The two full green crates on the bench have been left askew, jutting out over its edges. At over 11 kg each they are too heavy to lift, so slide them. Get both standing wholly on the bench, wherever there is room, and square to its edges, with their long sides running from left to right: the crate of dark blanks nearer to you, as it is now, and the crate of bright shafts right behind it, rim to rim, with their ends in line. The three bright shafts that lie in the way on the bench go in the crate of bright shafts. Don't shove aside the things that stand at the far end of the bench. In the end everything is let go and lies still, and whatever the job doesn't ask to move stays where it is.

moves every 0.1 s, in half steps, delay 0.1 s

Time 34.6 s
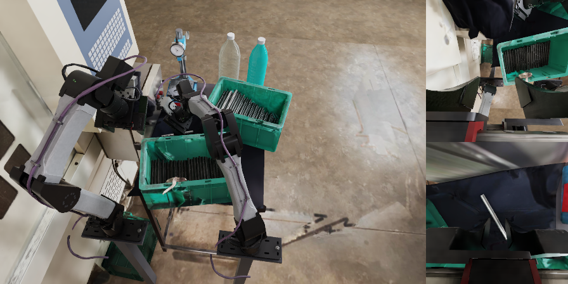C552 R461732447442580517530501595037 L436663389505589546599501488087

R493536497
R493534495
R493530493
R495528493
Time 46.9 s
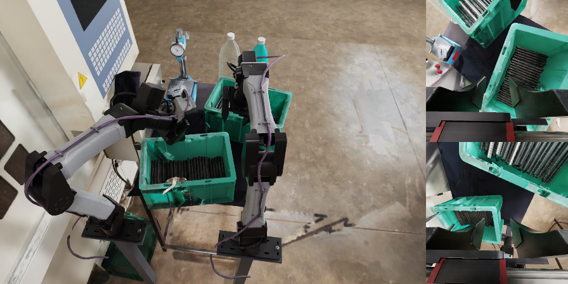C552 R518683415480593531598521500063 L473685407562566542541518411056

R479520410467484522505 L522498512516540493500
R477518416467484522505 L522498510514538490500
R479518417469484523500 L520496510514536490500
R481516421470486521500 L519498510514532492500
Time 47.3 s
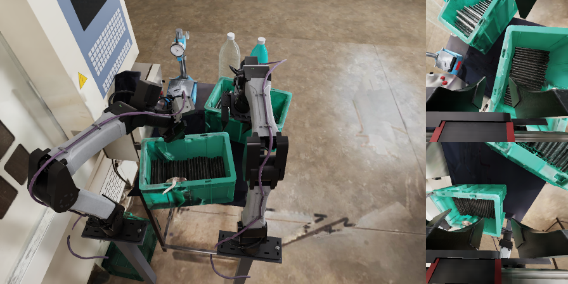C552 R517684407473594522596527506067 L473685410569563536528522407056

R482514435474490517500 L518498503509526494500
R482518446477494516500 L516502503509522494500
R483524450479494516500 L515506505507520493500
R483528450477496516500 L513510507507520493500
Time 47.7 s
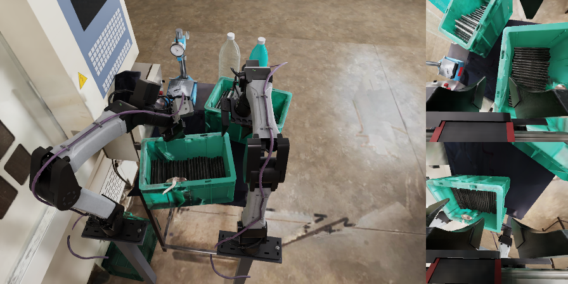C552 R516684402469594516595530509067 L474685410573561531519526405056

R484526454479496514500 L513514507507520493500
R486524459481496515500 L511516506507520493500
R486524459481496515500 L513514505508520491500
R485522462483498515500 L513510505505516493500
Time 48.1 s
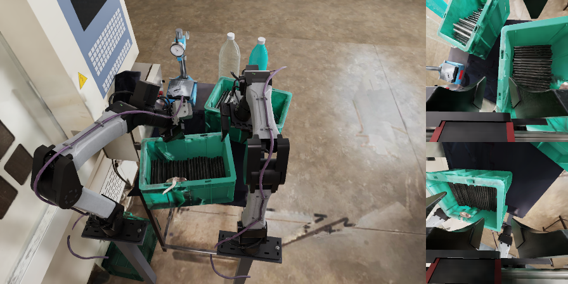C552 R516687398468594512594531510067 L474687411575560528513528405056

R486518467483498515500 L513504505505514493500
R485514473485500513500 L512500502503510493500
R486512475487500514500 L510500502503510493500
R486512475488500512500 L508500502501508494500
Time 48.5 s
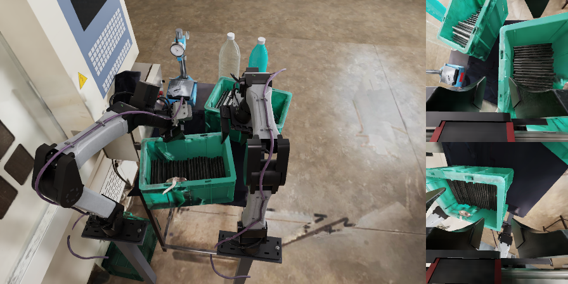C552 R516688397467594510594532510067 L475688412576560526510529405056

R486512475488500512500 L508502502501508494500
R486512477488500512500 L508502502501506496500
R489510482488500510500 L506502499
R492504486492500509500
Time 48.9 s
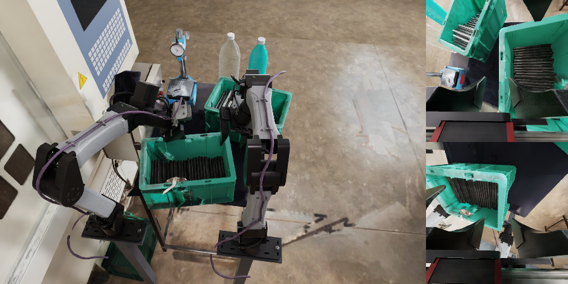C552 R515689395464593508593535510067 L476688412578558525508530405056

R496502489493500505500
R498502489493500503500
R500502492
R499502494
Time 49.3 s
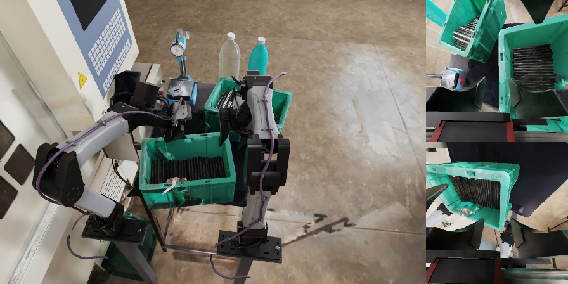C552 R514689394461592507592538509067 L476688412578557524507530405056

R501502496
hold
hold
hold
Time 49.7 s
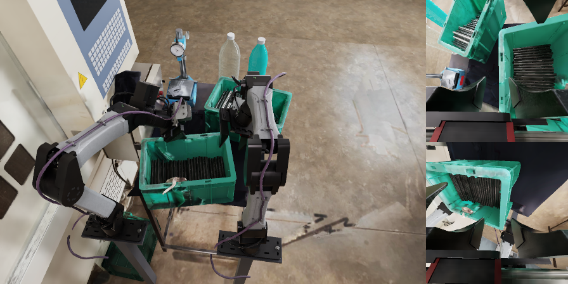C552 R514689394461592505592538508067 L476688412578557524507530405056

R502504502
R502504502
hold
hold
hold
R502504502
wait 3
R496532499 L512518500
R492560498 L525536499
R493552503 L522532502
R489542516513500498500 L527530507
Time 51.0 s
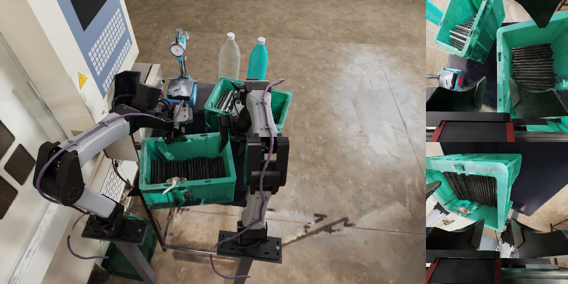C552 R514696391461592499592539506067 L477692411578558522506529404056

R487534526516502499500 L526520515505496497500
R486540522515502499500 L526520515505496497500
R486530522515502499500 L524520515505496497500
R487518524516502499500 L520510514505494497500
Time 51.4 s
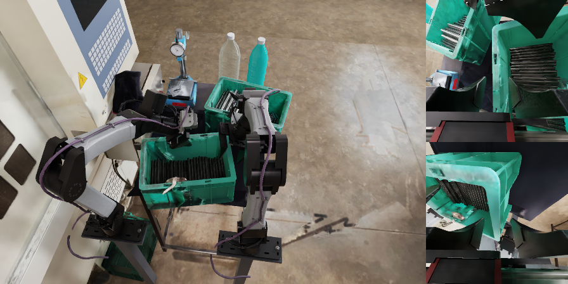C552 R513704391461592499592539506067 L480698411578559521505528404056

R490512522516502499500 L518506514505494497500
R490510520515502499500 L516504513505496497500
R488508518513502498500 L514506511
R489506516513502498500 L512508511
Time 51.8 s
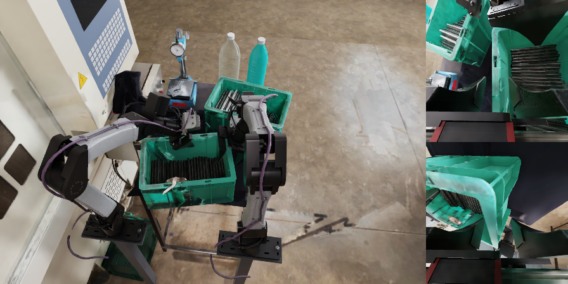C552 R513708391461592500592539507067 L482700412579558523506529404056

R489506516511502498500 L513508509
R491506515511502498500 L513508509
R491504517511502498500 L511506508
R493500515511502498500 L509502508
